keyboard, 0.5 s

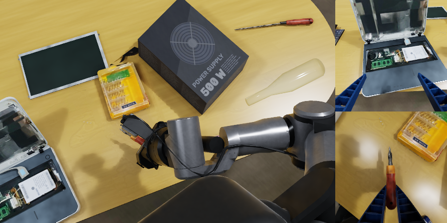R -54 1070 216, -36 91 22, 52 0 85, 16. L -388 1019 -23, -27 59 76, 94 1 33, 101. Camera 1128, 0 96 28, 100 0 0

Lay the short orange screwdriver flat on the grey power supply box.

R> d40 r52 w50 e8 x16
